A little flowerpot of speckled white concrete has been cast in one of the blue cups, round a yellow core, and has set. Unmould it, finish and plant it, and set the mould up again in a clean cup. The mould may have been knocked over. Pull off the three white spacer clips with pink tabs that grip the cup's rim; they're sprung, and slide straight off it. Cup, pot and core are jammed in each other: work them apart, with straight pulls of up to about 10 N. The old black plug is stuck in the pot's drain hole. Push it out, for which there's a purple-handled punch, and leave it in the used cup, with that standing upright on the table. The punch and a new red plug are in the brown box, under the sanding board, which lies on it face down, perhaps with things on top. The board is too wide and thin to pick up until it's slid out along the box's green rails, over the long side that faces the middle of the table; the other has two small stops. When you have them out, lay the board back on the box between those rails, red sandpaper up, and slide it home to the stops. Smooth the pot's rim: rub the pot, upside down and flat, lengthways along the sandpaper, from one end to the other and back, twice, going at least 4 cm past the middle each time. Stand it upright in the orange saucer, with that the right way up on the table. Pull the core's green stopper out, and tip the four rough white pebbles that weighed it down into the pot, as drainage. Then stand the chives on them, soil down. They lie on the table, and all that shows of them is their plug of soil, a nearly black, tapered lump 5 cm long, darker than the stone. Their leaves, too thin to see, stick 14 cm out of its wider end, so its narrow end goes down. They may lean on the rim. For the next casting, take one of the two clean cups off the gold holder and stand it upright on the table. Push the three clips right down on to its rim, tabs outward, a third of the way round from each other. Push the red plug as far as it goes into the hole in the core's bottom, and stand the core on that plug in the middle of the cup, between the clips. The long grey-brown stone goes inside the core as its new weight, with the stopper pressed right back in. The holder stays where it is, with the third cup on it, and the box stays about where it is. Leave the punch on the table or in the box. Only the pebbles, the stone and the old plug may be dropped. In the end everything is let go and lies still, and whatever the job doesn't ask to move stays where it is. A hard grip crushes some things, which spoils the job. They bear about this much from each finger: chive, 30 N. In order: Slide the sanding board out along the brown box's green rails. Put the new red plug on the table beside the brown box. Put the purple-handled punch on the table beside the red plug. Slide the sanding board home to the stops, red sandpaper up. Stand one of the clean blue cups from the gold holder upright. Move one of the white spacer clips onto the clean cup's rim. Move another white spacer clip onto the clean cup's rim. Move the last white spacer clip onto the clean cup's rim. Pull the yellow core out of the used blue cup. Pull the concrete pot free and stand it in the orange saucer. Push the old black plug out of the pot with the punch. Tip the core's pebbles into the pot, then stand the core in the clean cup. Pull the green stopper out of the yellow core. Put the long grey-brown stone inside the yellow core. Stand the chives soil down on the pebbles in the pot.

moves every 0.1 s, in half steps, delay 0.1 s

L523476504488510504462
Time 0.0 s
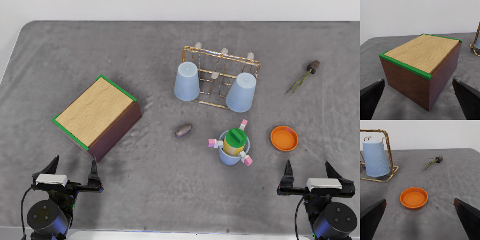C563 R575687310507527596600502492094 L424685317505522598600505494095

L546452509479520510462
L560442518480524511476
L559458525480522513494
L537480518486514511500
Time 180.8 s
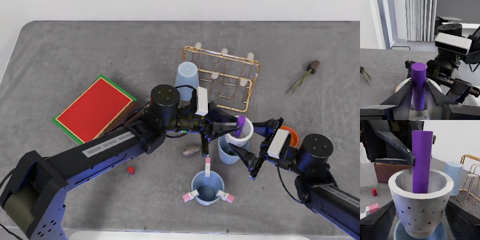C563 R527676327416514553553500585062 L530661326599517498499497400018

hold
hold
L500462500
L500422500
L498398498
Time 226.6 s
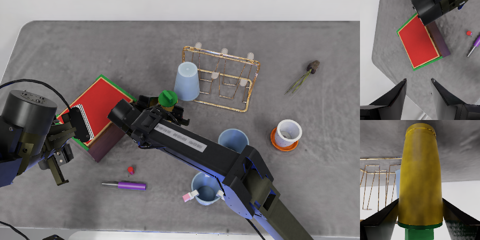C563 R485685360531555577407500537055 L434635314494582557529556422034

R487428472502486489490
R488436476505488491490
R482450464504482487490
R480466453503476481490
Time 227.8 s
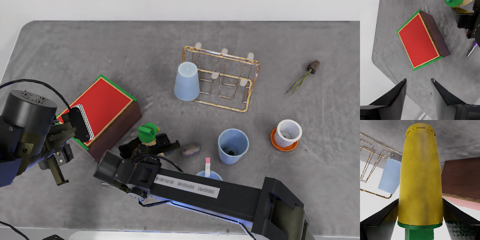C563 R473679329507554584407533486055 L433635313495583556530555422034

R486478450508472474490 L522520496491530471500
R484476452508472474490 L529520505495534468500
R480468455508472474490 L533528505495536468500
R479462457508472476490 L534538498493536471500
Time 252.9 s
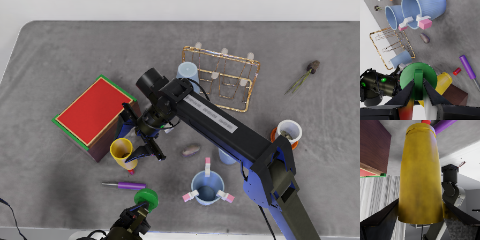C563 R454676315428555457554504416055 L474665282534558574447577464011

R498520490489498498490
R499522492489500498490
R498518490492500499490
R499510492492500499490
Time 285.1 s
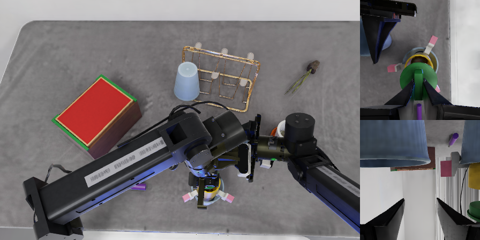C563 R517676321406526524474495403043 L509669297519598500488502401011

L507514495493500497491
L507516495493500497491
L505514493
L505506493
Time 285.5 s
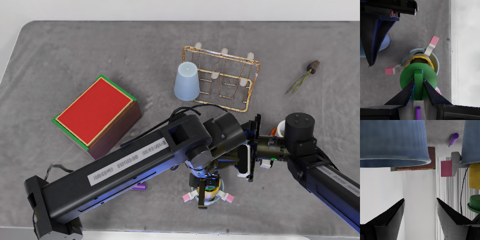C563 R517676321406526524474495404043 L509671297519598499489501401011

L505500493
L505500493
L505500493
L503500495
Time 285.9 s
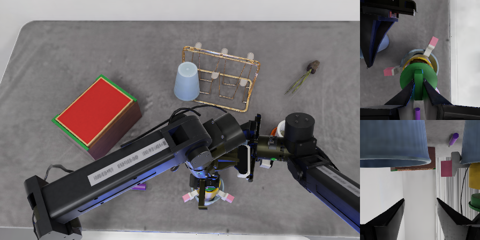C563 R517676321406526524474495404043 L510671296520598498489500401011

hold
hold
hold
hold
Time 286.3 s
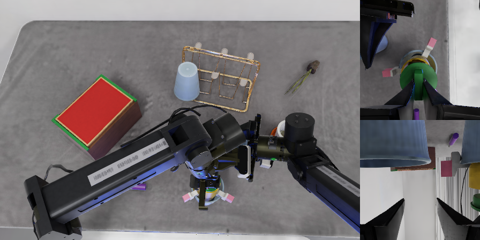C563 R517676321406526524474495404043 L510671296520598497488500401011

L503506504
L503512504502500498491
L503516506501500496491
L503512504
L503502504
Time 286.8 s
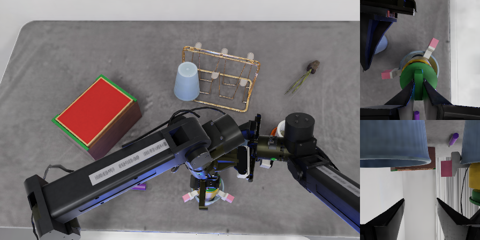C563 R517676321406526524474495404043 L510674297521598497489500401011

hold
hold
hold
L497498496
L497498496496502503491
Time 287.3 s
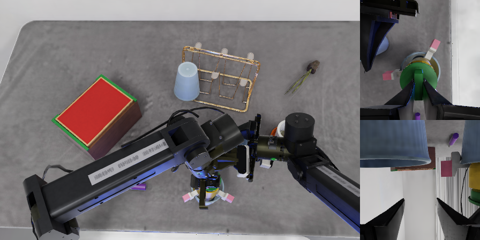C563 R517676321406526524474495404043 L510674297522598498489500401011

hold
hold
L498504498
hold
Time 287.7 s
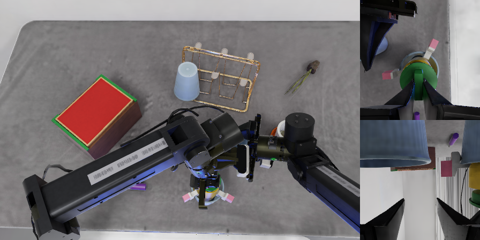C563 R517676321406526524474495404043 L510673297522598497489499401011

hold
hold
hold
hold
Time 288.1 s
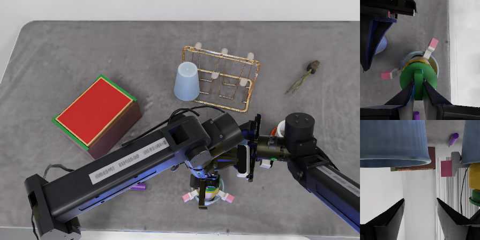C563 R517676321406526524474495404043 L510674296521598496488499401011

hold
L500502500
L500508500
L500512502
L500514502
L500514502
L500518502
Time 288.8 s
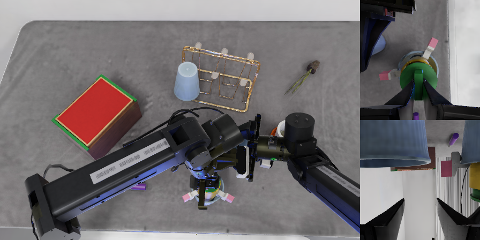C563 R517676321406526524474495404043 L510675296521598495488498401011

L501522504
L499526504501500504491
L498530502501500506491
L494534503500500510491
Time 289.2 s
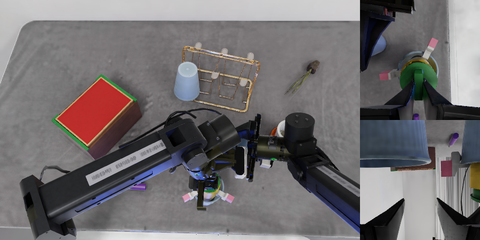C563 R517676321406526524474495404043 L510675296523597496488499401011

L492538501500498512491
L492538501500498512491
L494536501498500511491
L494536503500500510491
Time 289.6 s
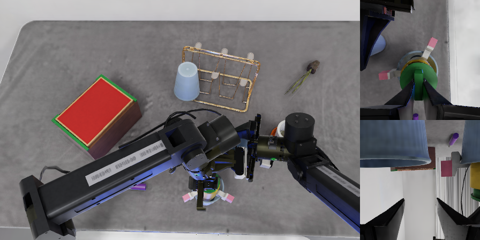C563 R517676321406526524474495404043 L510675296523597496489498401011

L494536503500500510491
L494534503500500510491
L494534503500500510491
L492534503500500510491
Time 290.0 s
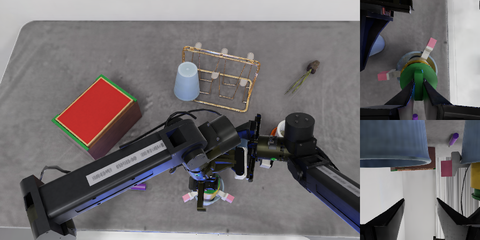C563 R517676321406526524474495404043 L510675295523597495488497401011

L493534505500500510491
L493534505502500510491
L493534505502500510491
L491534506502500512491
L491534506502500512491
L491534506502500512491
L493522507502498510491
L495508507503500508491
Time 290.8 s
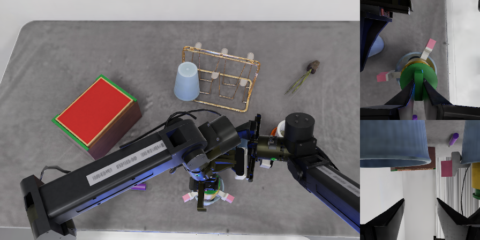C563 R517676321406526524474495404043 L510675295523597494488497401011

L495498507503500506491
L497488507505498503491
L499474504
L501468504504500499491
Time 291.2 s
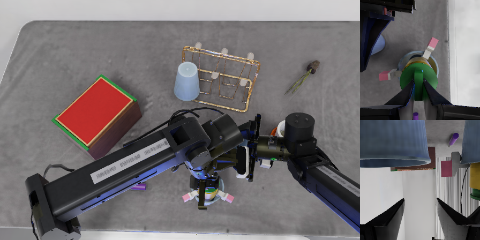C563 R517676321406526524474495404043 L510674296521598495488498401011

L498484502
L498496500
hold
hold
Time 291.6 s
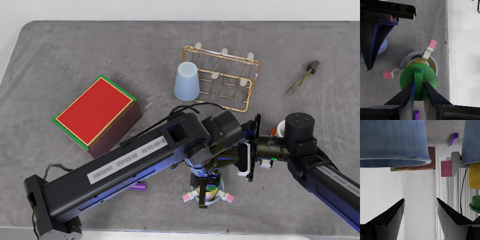C563 R517676321406526524474495404043 L511671296522598496488498401011

hold
hold
hold
hold
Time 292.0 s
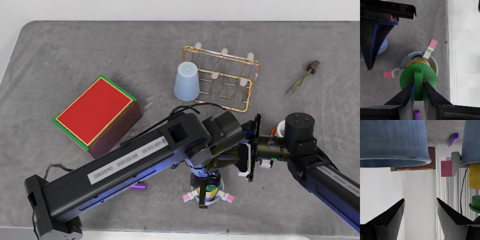C563 R517676321406526524474495404043 L510671297521598497488499401011

hold
L498506500499498496491
L496512501
L498512500501500492491
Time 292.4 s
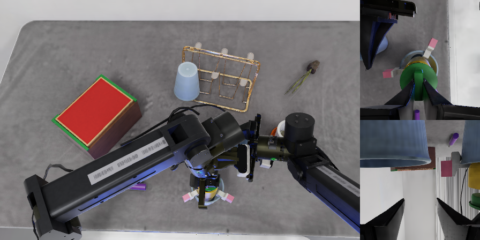C563 R517676321406526524474495404043 L510673297521598497489499401011

L502508502500500490491
L504500501500500490491
L504496501501500494491
L504494499
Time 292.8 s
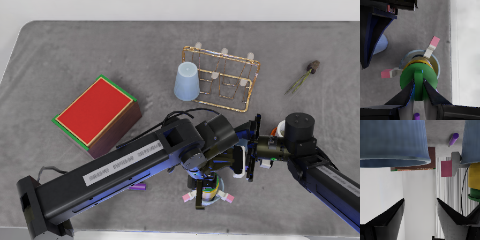C563 R517676321406526524474495404043 L509675297524597497489500401011

L504496499
L504496499
L504496499
L502496498
L502496498
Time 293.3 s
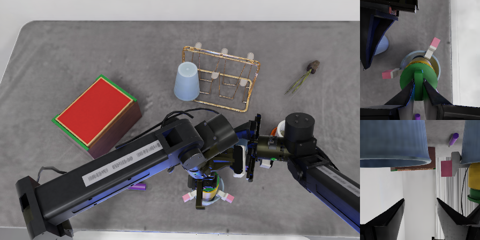C563 R517676321406526524474495404043 L510674297525597498489500401011

hold
hold
hold
L500506498496500501491
L500510498
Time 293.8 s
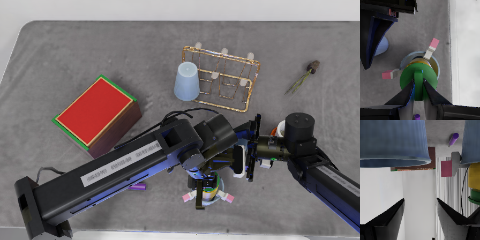C563 R517676321406526524474495404043 L510674297525597497489500401011

L500514500
L498518502
L498518502498500502491
L493522505
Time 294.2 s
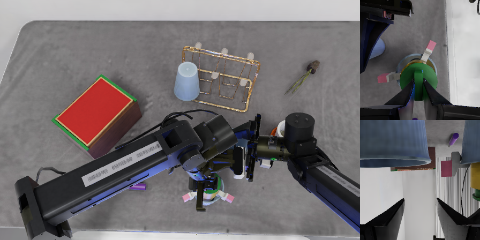C563 R517676321406526524474495404043 L511675295527596494488497401011

L491524508501498508491
L489526506502498510491
L488520504499500508491
L484526503498500511491
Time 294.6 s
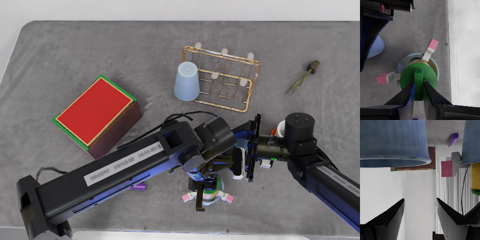C563 R517676321406526524474495404043 L510677296526596495488498401011

L484524501498498511491
L486520500498498511491
L488516502499498508491
L486516500499498508491
